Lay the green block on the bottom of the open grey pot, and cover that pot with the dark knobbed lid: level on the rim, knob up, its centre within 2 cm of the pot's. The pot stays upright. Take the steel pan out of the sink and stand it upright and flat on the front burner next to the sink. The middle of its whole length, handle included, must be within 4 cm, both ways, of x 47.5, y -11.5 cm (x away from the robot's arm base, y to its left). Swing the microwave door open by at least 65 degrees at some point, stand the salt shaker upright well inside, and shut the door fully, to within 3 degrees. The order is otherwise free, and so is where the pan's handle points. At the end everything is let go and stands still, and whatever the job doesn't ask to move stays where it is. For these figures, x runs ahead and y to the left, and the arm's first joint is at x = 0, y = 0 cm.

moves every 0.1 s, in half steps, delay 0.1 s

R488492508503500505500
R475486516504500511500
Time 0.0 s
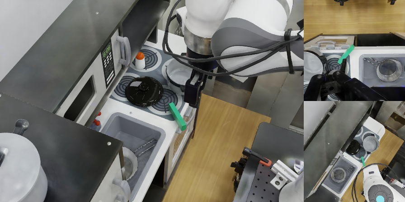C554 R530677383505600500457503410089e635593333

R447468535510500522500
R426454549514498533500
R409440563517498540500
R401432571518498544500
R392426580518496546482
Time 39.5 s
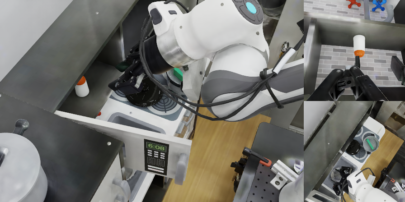C554 R480664384433573516476500403053e629591343

R494494501
R496496501
R498498500
R498500500
hold
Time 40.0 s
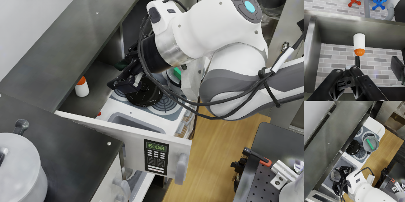C554 R479663384433572517476500403053e629590342

hold
R508490491500506500494
R518480481500514500494
R537462464500528498482
R558444452501540496487
R582428442501548494475
R601416439503554494486
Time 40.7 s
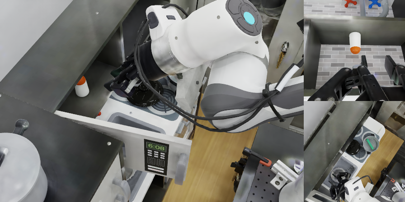C554 R479659378436573523464497407033e630592334

R609414439505558495474
R607420440505560495486
R596430432507560495481
R585440426507558497493
R567452402507554497494
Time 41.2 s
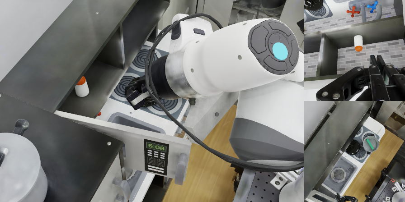C554 R492646361449575541435497424003e642602313

R554460384507554497500
R542472369505554497500
R535482364505554497500
R526522393504542499500
R520560422502530498500
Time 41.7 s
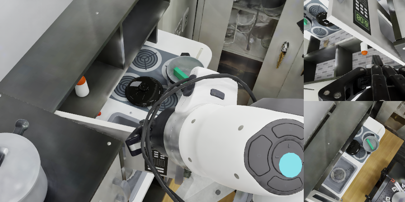C554 R498640335465574557415499448000e641609301

R518594467499518496500
R523610498499512496500
R527596529499508496500
R528580548498506500500
R528552556
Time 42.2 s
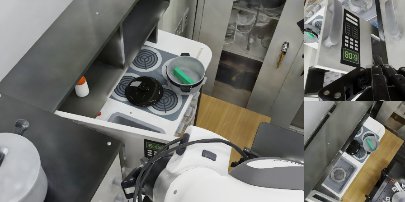C554 R498654327471574560410501455000e638612296

R530532556
R535516561500498502500
R539508566500492502500
R543504587502482500500
R548502606502474500500
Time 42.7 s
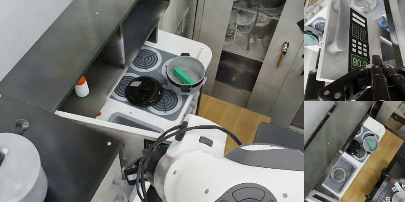C554 R499659336469576558411500454000e640611298

R544502636504466501500
R542504660506460501500
R527504676506456501500
R512508679506454501500
R489510671506452499500
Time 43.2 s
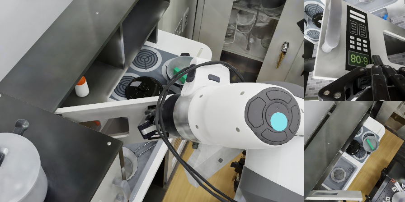C554 R500658359456575549424498435000e645608305

R467516655505452497500
R449524625501456494500
R436528602499460494500
R435524576497466493500
R436514559499470494500
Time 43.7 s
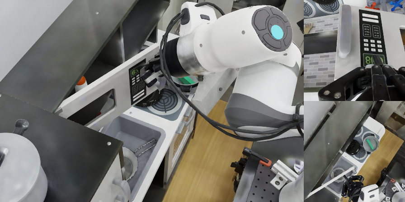C554 R494658386444573538443499418000e638598319

R445506543501476496500
R455502532501480496500
R465500524500484498500
R470498521502486498500
R470498519502486498500
